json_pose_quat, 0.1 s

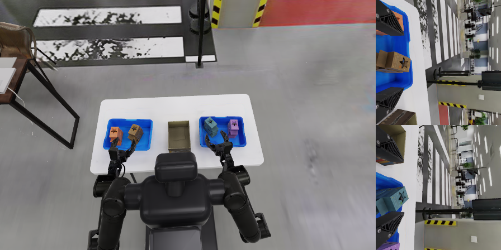R 423 -237 214, 96 23 -18, 22 -97 -7, 91. L 404 303 218, 95 -14 -27, -16 -99 -3, 92. Camera -140 -38 1397, 46 -3 -89, -5 -100 1
{"right": {"position": [0.423, -0.237, 0.214], "rotation": [0.097, -0.764, -0.063, -0.635], "gripper": 0.091}, "left": {"position": [0.404, 0.303, 0.218], "rotation": [0.034, 0.794, -0.072, 0.603], "gripper": 0.092}}

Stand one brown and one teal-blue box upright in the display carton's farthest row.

{"right": {"position": [0.439, -0.255, 0.203], "rotation": [0.099, -0.781, -0.094, -0.610], "gripper": 0.084}, "left": {"position": [0.411, 0.306, 0.209], "rotation": [0.040, 0.810, -0.095, 0.578], "gripper": 0.085}}
